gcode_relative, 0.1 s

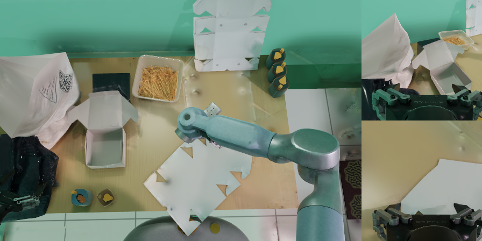R 470 -107 5, 11 -26 -96, -72 -68 10, 104. L 295 462 252, 75 -28 -60, -36 -93 -2, 104. Camera 163 18 1208, 29 -1 -96, -2 -100 0

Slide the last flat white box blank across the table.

T1 G91 G1 X-3.2 Y-6.2 Z0.4 A0.0 B0.2 C-1.2 S103.4
